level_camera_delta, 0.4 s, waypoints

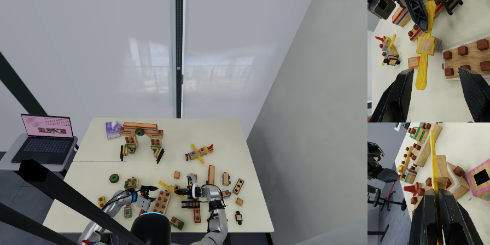R -14 918 366, -94 32 13, 34 80 49, 5. L -119 883 341, 79 52 32, -22 73 -64, 49. Camera 1000, 2 73 68, 100 -2 0

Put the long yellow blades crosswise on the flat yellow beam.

R598466543479555507495 L466468505496466452501
